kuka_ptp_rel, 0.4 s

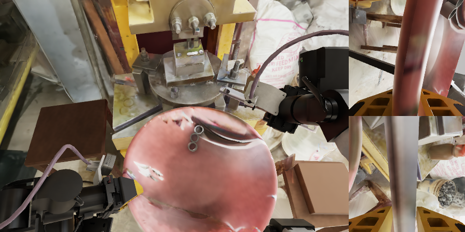R joints 3 63 62 -53 -2 -66, 289 -252 925, 59 8 -80, 77 -37 53, 21. L joints -68 17 20 -35 0 -91, 84 78 848, 34 -78 -53, 22 -48 85, 15. Camera -34 -43 1351, 56 8 -82, 7 -100 -4

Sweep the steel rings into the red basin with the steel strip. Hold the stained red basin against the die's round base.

R: PTP_REL {A1 -2.93, A2 0.34, A3 -0.49, A4 0.03, A5 -1.19, A6 -0.88}
R: GRIP(0.0)
L: GRIP(0.0)
